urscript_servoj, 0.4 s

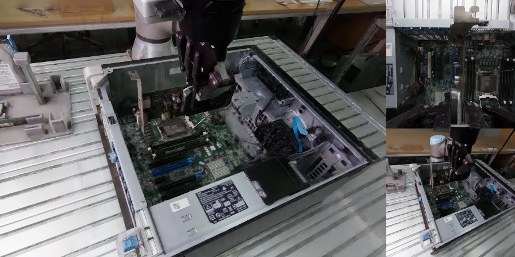R joints 62 -96 108 -103 -89 -119, 458 -88 241, 0 1 -100, -100 -2 0, 16. Camera 701 -243 490, -55 37 -75, 42 90 14
servoj([1.0809, -1.6690, 1.8870, -1.7972, -1.5593, -2.0730])
rq_move(211)

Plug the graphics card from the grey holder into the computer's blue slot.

servoj([1.0771, -1.6246, 1.9990, -1.9528, -1.5600, -2.0764])
rq_move(255)
